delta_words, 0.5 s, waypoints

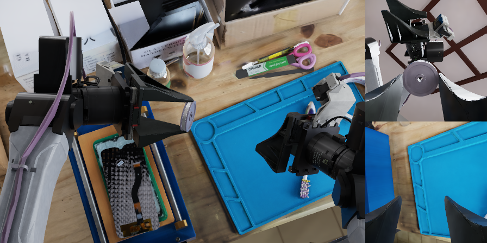R 160 825 212, -52 62 59, 84 51 20, 59. L -3 701 230, 92 36 15, 14 -66 74, 47. Camera 952, 0 96 30, 100 0 0

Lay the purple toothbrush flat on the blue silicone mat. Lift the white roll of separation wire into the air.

R left 60 up 46 away 8 tipaway 6 ccw 7 tipleft 13 open 13 L down 1 tipaway 0 close 11
